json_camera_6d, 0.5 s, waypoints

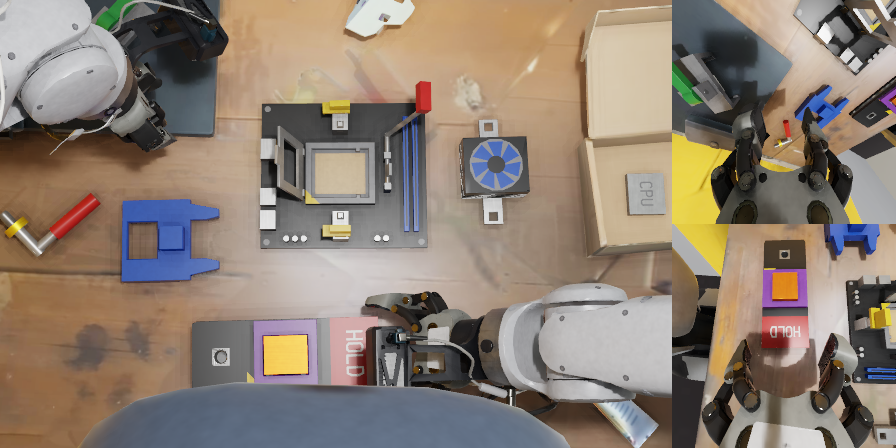R 42 136 974, -77 11 63, -2 -99 15, 100. L -194 -110 948, 13 11 99, 57 81 -16, 48. Camera 1036, 0 -16 -99
{"right": {"position": [0.042, 0.136, 0.974], "rotation": [-0.636, -0.101, -0.765, -0.024, -0.988, 0.150], "gripper": 0.100}, "left": {"position": [-0.194, -0.110, 0.948], "rotation": [0.814, -0.580, -0.047, 0.566, 0.808, -0.164], "gripper": 0.048}}

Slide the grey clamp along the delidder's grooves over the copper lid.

{"right": {"position": [0.042, 0.136, 0.974], "rotation": [-0.636, -0.100, -0.765, -0.025, -0.988, 0.150], "gripper": 0.100}, "left": {"position": [-0.254, -0.227, 0.961], "rotation": [0.630, -0.773, 0.068, 0.776, 0.624, -0.098], "gripper": 0.047}}
